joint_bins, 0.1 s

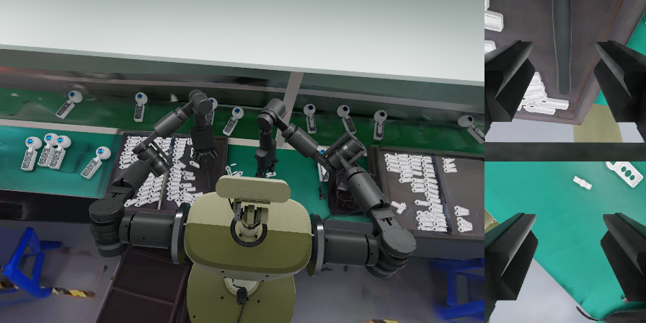R joints -17 106 35 -57 54 120 5, 357 -69 140, -8 -12 -99, 83 -56 0, 44. L joints -145 -91 141 -69 -62 115 -71, 401 203 100, -35 -9 -93, 23 -97 0, 41. Camera -199 12 1249, 48 3 -88, 9 -100 2

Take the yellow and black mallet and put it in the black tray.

done
